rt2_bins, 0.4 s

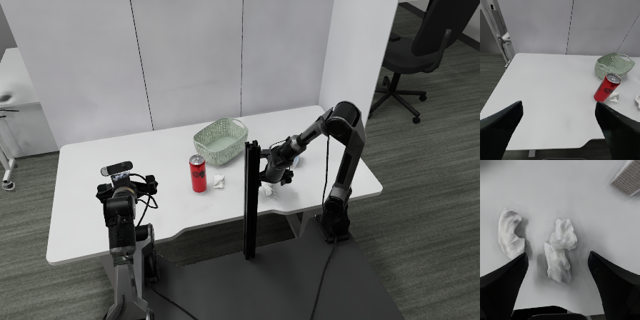R 219 -161 43, 39 -1 -92, -9 -100 -2, 83. L 116 300 259, 87 -3 -49, -1 -100 5, 100. Camera -672 180 1013, 72 -18 -67, -25 -97 0

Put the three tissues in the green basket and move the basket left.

0 131 129 115 128 128 129 45 128 128 128 128 128 128 0
